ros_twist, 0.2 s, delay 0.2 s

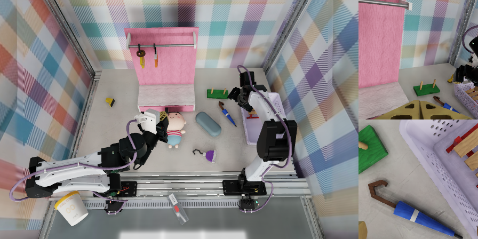R 408 -320 139, 43 -13 -89, -57 -81 -16, 81. L 192 55 373, 90 -44 -3, -43 -89 16, 0. Camera -161 1 954, 50 0 -87, -1 -100 -1

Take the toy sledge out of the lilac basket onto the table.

right_twist: {linear: {x: 0.022, y: -0.074, z: -0.017}, angular: {x: 0.14, y: 0.02, z: -0.69}}
right_gripper: {position: 0.082}
left_twist: {linear: {x: 0.000, y: 0.000, z: 0.000}, angular: {x: 0.00, y: 0.00, z: 0.00}}
left_gripper: {position: 0.000}
